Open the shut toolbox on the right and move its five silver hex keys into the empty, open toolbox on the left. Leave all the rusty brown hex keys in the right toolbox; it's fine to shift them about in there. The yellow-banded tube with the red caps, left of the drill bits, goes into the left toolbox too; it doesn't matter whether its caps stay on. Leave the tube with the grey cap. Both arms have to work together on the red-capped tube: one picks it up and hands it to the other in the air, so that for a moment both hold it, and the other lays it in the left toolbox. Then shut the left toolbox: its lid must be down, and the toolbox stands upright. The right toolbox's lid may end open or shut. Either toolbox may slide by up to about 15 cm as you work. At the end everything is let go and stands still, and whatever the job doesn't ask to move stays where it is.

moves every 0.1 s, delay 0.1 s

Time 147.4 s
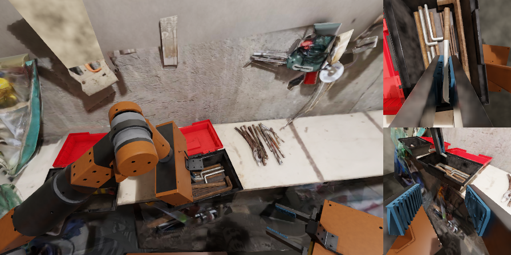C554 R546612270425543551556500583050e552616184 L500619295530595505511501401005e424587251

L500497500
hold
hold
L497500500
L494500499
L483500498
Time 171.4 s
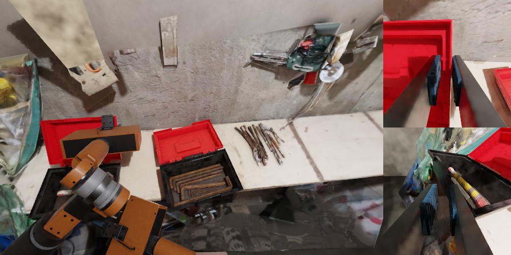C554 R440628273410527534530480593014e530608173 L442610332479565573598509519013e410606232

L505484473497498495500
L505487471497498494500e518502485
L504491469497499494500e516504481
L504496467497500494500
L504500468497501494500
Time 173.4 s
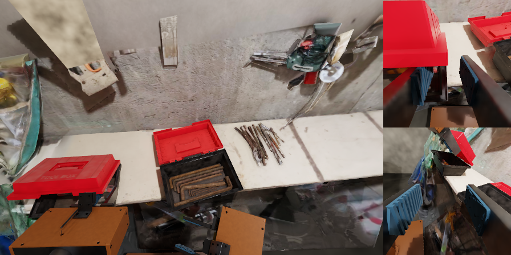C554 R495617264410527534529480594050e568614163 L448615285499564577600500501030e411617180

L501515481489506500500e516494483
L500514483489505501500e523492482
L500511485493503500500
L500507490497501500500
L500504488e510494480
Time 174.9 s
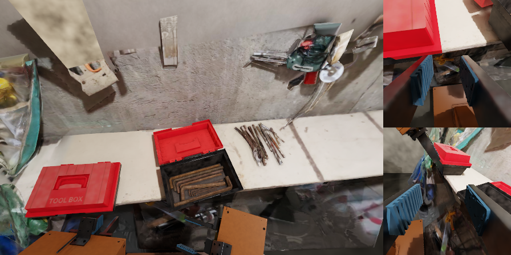C554 R496618264410527534529480594050e569614163 L450622271506576564600500491030e428607160

hold
hold
hold
hold
hold
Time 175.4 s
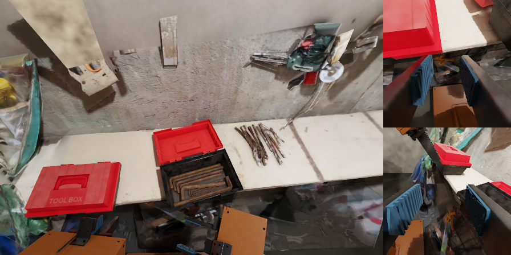C554 R496618264410527534529480594050e569614163 L450622271506577564600500491030e429607159

hold
hold
hold
hold
hold
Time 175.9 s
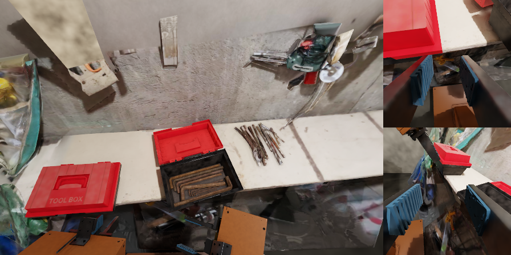C554 R496618264410527534529480594050e569614163 L450622271506576564600500491030e429607159

hold
hold
hold
hold
hold
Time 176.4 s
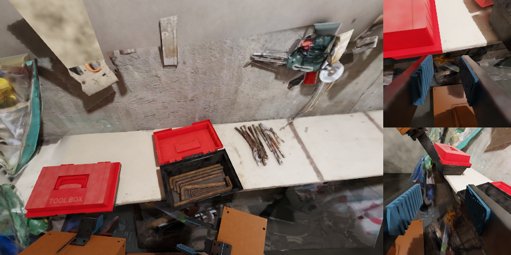C554 R496618264410527534529480594050e569614163 L450622271506576564600500491030e429607159

done
